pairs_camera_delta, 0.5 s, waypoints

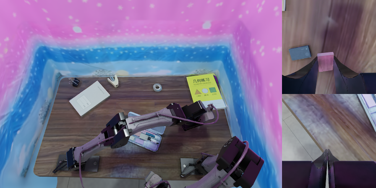R 32 388 739, -66 -30 69, 65 -68 32, 0. L 258 162 862, 58 27 76, 21 86 -47, 25. Camera 891, -1 -49 -87

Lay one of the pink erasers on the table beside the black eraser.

R: position x=+0 y=+0 z=+0 | L: position x=+3 y=+7 z=+26 rotation rx=-1.5 ry=-4.0 rz=-5.1 grip=-11
